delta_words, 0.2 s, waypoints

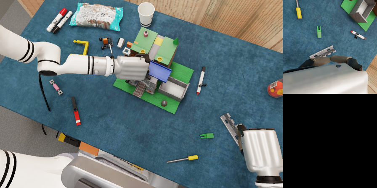R 298 581 47, -5 93 37, -13 -37 92, 0, tips -4 84 121, -1 110 126, -9 86 77, -27 86 72, -46 90 69. L -6 638 320, 22 72 66, 94 3 -34, 8, tips -2 79 131, 0 113 138, 10 86 85, 28 87 81, 46 93 78. Camera 767, 0 95 30, 100 0 0

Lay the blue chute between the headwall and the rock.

R right 0 tipaway 0i500500500m500500500 L left 6 down 1 away 3 tipaway 0 close 8t500500500i500500500l500500500
